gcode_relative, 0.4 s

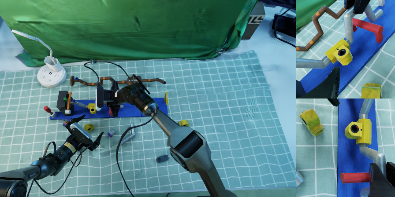R 422 122 98, 21 54 -82, 97 0 25, 14. L 328 190 59, 77 -44 -46, -62 -69 -37, 99. Camera 48 -27 902, 43 -3 -90, -3 -100 2

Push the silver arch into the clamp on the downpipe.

T1 G91 G1 X0.4 Y4.7 Z0.5 A-0.6 B-0.2 C0.0 S0.0
T2 G91 G1 X0.0 Y0.0 Z0.0 A0.0 B0.0 C0.0 S99.8
